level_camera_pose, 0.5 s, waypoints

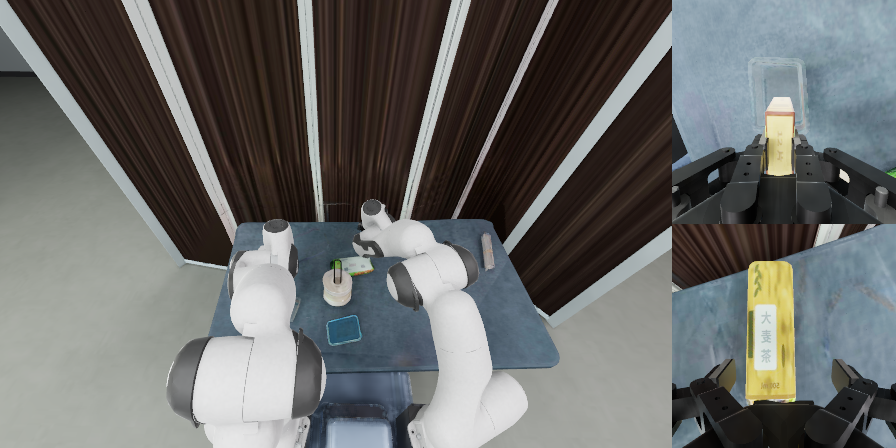R 182 1031 857, 15 92 37, 94 -2 -33, 85. L -180 929 516, -4 100 -5, 24 6 97, 17. Camera 1120, 0 75 67, 100 0 0
R546758464515592537594498467085 L455732379496600495524506597017

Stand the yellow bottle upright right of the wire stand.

R543757465513591540595500469085 L450734381492599491519511598000
